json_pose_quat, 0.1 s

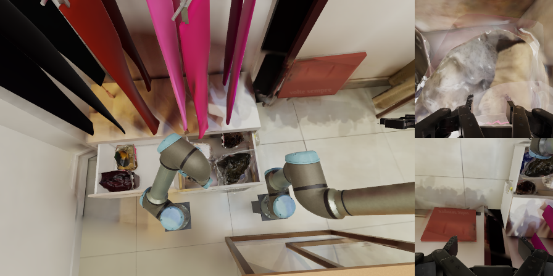R 268 -577 1103, 48 0 -88, -4 100 -2, 88. L 359 146 250, 0 0 -100, 12 99 0, 47. Camera 41 109 1764, 32 -3 -95, -10 -100 0
{"right": {"position": [0.268, -0.577, 1.103], "rotation": [0.248, -0.020, 0.969, -0.007], "gripper": 0.088}, "left": {"position": [0.359, 0.146, 0.250], "rotation": [0.000, -0.058, -0.998, -0.001], "gripper": 0.047}}

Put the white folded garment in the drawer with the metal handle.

{"left": {"position": [0.359, 0.146, 0.247], "rotation": [0.000, -0.059, -0.998, -0.001]}}
